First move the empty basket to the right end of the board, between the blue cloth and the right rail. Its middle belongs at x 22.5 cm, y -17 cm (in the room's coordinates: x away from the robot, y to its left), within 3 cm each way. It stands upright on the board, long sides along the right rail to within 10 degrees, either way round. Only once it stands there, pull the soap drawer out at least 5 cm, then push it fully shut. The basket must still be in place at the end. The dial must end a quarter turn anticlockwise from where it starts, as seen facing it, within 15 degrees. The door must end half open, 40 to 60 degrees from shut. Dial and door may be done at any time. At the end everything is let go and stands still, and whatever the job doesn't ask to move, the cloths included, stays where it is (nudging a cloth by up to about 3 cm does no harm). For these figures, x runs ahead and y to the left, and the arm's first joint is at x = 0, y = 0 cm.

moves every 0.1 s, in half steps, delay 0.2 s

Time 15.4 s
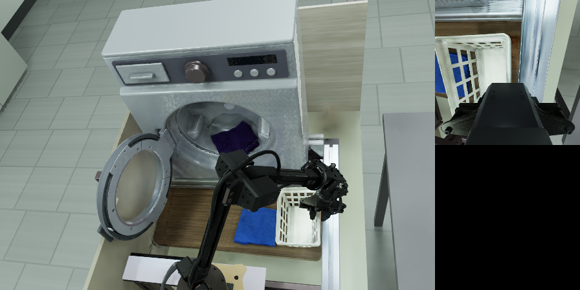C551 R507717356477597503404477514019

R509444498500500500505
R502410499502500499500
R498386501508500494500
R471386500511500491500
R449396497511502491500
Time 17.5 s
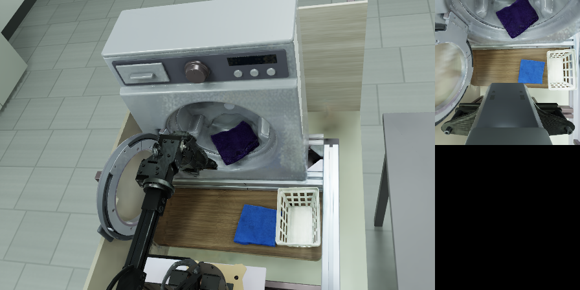C551 R449654357498594535402491518000

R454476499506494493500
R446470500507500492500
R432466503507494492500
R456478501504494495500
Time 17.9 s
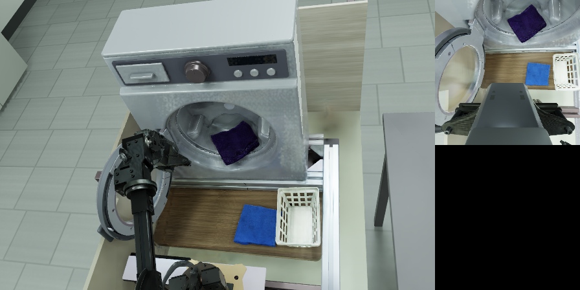C551 R439648358501592540402493518000

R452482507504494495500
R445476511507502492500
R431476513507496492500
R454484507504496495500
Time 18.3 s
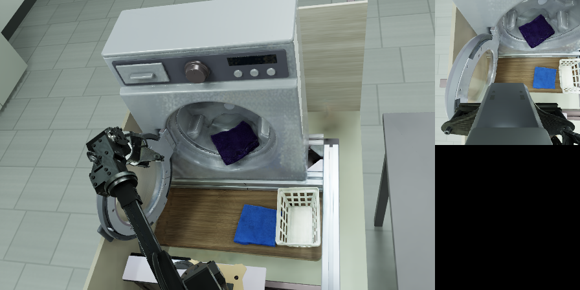C551 R428642359503589545402495517000

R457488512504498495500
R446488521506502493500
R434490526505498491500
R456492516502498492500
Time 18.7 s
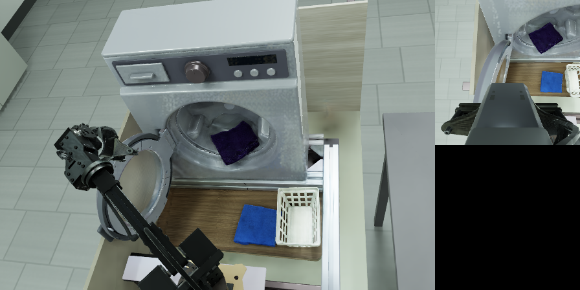C551 R417639362505588548402496517000

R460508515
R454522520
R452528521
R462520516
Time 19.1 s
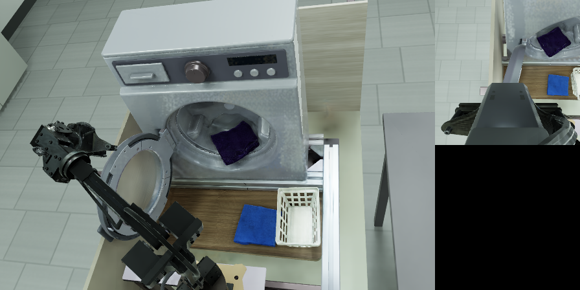C551 R407640366508587548402499517000

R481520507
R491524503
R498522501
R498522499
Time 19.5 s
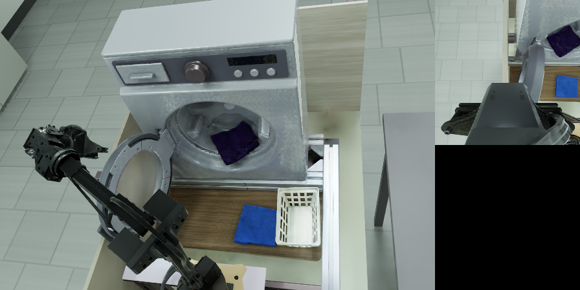C551 R400644369507587549402498517000

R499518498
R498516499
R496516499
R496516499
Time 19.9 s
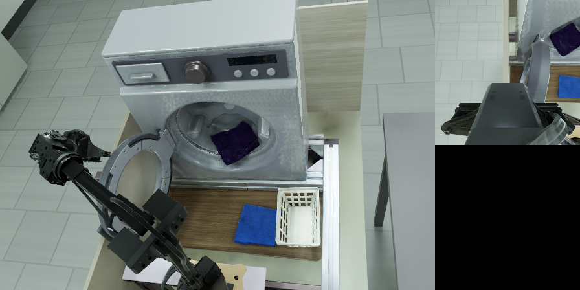C551 R400648370507587549402498517000

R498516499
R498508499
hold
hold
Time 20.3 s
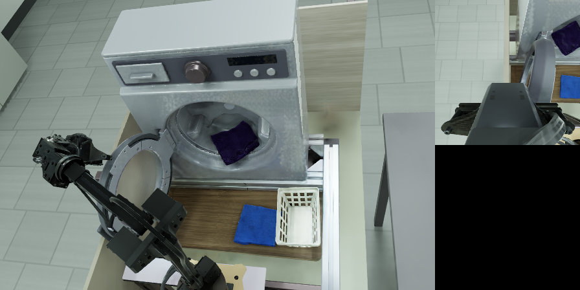C551 R400651370507587549402498517000

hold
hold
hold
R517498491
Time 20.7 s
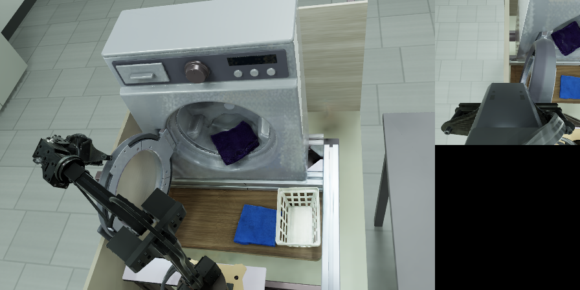C551 R399651370507587549401498517000

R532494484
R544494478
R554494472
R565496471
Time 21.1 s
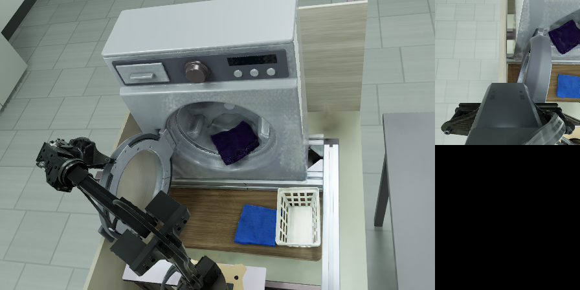C551 R402652367508587549401500516000

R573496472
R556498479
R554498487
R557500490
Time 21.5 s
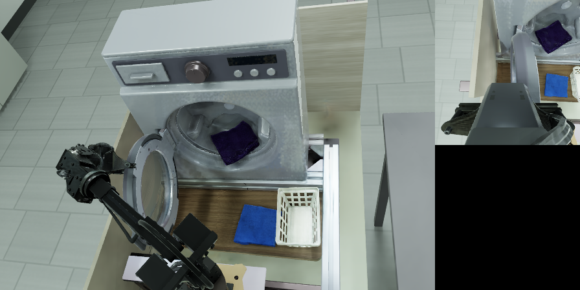C551 R414651362509586551401501515000

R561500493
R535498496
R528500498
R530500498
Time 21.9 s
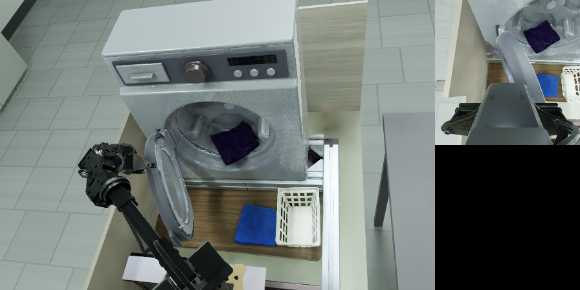C551 R424651361509586550401501515000

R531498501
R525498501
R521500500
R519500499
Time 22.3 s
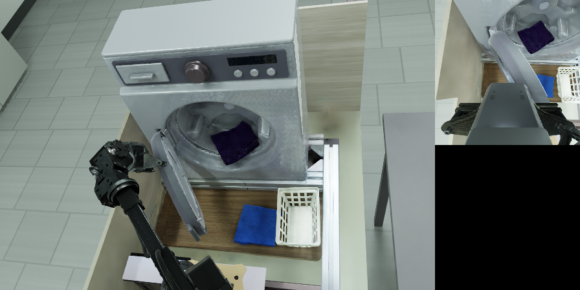C551 R429651361509586550401502515000

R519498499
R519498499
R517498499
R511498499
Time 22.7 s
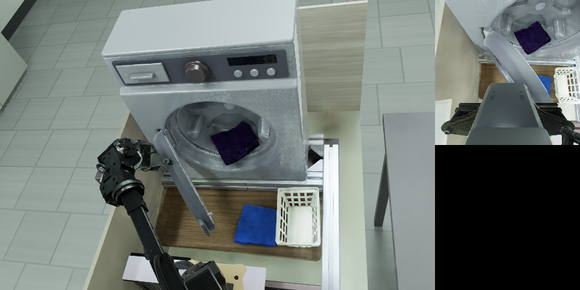C551 R433651362509586550401502515000

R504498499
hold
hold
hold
